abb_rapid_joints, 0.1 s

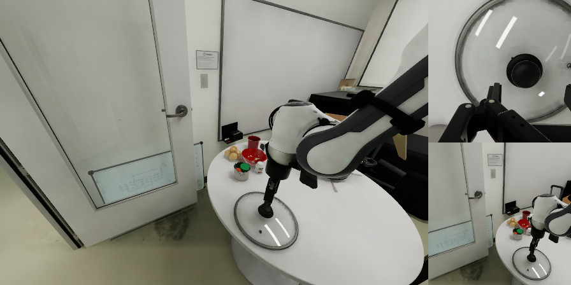R joints 28 57 -3 -95 8 152 -3, 592 272 113, -1 0 -100, -39 92 0, 74. Camera 410 657 537, 72 -51 -47, -57 -82 1
MoveAbsJ [27.8,56.7,-3.4,-95.0,8.0,152.4,-2.9], vmax, fine, tool0;
g_MoveTo 74.3;

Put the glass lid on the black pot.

MoveAbsJ [27.7,59.0,-3.3,-93.4,8.1,153.2,-2.9], vmax, fine, tool0;
g_MoveTo 74.9;
